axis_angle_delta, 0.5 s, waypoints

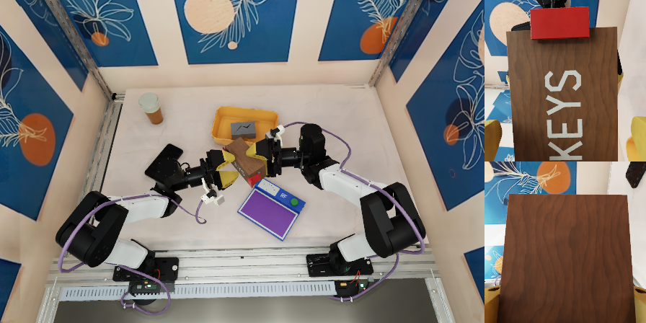R 261 -37 229, 1 100 -9, -2 -9 -100, 72. L 243 21 224, 21 -98 7, -1 -8 -100, 93. Camera -172 -12 961, 51 0 -86, -2 -100 -2

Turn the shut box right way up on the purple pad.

right rotation: 0.21 0.10 0.97 0.1; gripper: 6.1
left position: 0.4 -2.0 0.1; rotation: -0.01 0.19 -0.98 2.1; gripper: 9.3
